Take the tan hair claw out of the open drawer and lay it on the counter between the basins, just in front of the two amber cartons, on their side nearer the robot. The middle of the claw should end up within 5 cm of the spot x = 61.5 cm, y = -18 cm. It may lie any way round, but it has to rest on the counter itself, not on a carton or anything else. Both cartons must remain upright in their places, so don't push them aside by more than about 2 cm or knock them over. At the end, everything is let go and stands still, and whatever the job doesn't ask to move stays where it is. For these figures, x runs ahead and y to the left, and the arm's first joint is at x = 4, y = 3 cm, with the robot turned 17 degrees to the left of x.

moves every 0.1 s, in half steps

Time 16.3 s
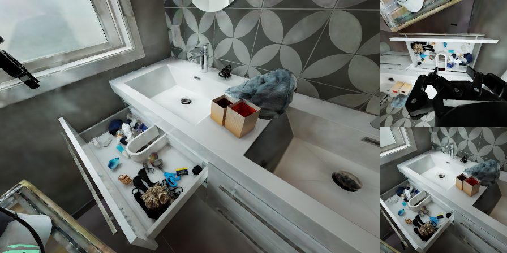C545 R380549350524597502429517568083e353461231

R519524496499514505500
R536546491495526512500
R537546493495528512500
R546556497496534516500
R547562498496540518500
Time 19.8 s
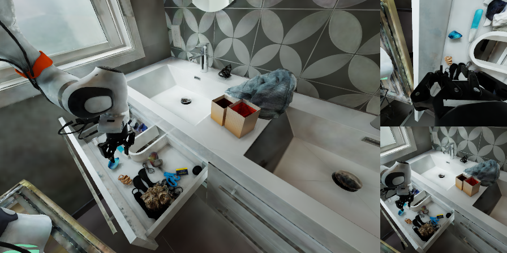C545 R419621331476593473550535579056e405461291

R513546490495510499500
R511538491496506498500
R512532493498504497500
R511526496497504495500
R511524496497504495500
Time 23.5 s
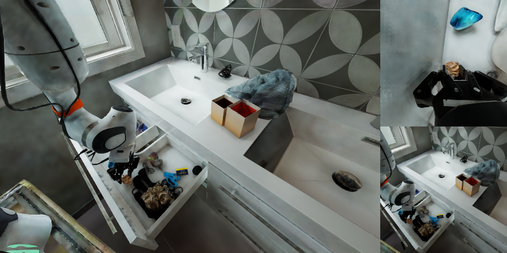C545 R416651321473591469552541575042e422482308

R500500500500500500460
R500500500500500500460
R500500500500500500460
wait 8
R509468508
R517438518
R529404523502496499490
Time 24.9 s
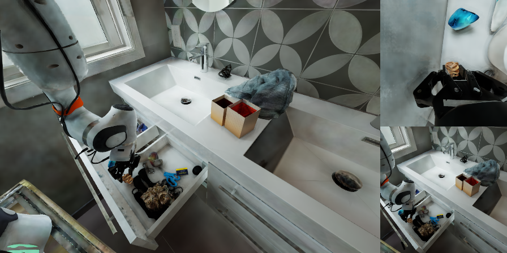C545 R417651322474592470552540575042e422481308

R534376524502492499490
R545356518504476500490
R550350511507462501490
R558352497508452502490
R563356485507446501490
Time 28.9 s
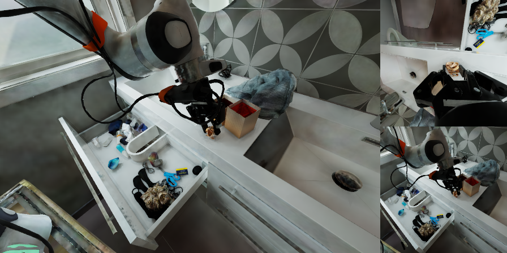C545 R514586328528591470431541560042e416464285

R505502504
R503502505
R502502503
R502502503
hold
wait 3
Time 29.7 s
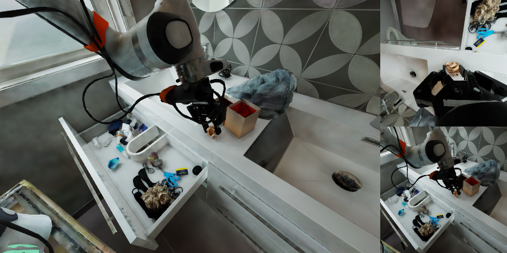C545 R515586328528591470430541559042e416464285

hold
hold
hold
hold
R497502502501500502528
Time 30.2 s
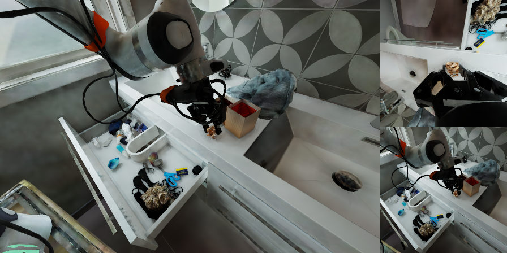C545 R515586328528591470430541558042e416464285

R497502502501500502528
R497500502501502502528
R498498501501502502521
R498494501500502500512
R500490500
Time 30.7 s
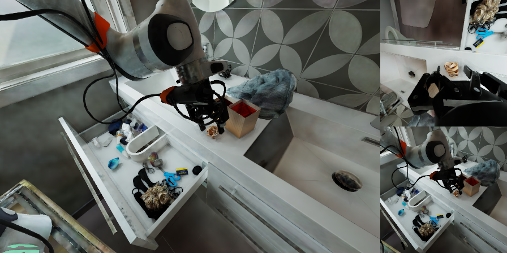C545 R514587329528591471430540559070e416464285

R486460508
R474430515
R455390521
R441358522
R447384512
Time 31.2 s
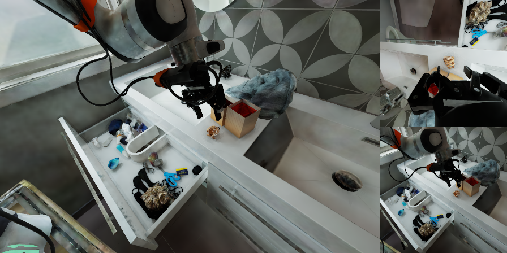C545 R512577333528592472430539559070e412461284

R459422500
R472464488
R480492481
R483502482
R483500482
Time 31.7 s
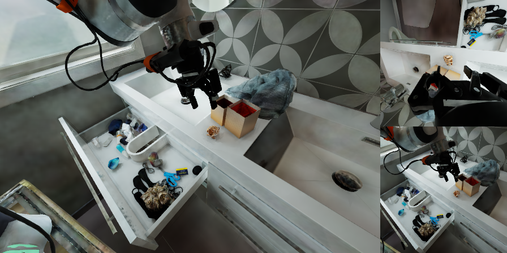C545 R508568335528592471430540559070e407459282

R488496486
R490492490
R494492494
R495492496
R497496499
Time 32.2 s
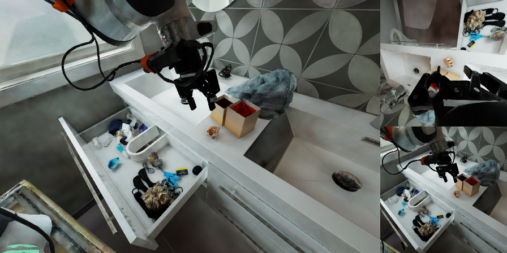C545 R507567333527591470430540559070e406458281

hold
hold
hold
hold
hold
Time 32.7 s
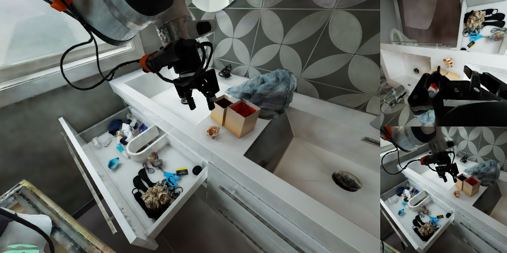C545 R507567333528591470430540559070e406458281

hold
hold
hold
hold
hold
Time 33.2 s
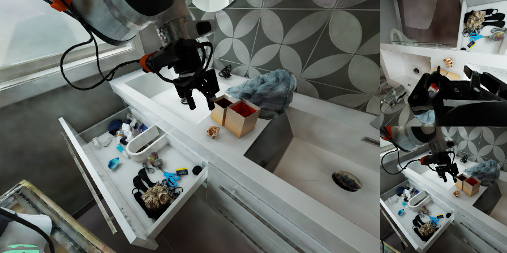C545 R507567333528591470430540559070e406458281

hold
hold
hold
hold
hold
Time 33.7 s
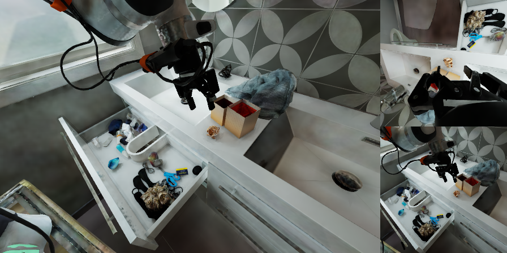C545 R507567333528591470430540559070e406458281

done
